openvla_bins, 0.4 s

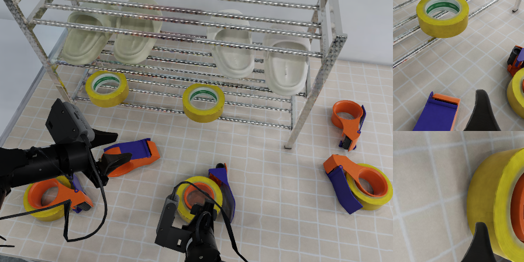R -1 202 701, -7 -13 99, 30 -95 -11, 55. L -159 34 617, 69 -13 71, 58 68 -44, 51. Camera 768, 0 -55 -84

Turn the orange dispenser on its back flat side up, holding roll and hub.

124 117 131 89 97 188 138 128 128 128 128 128 128 129
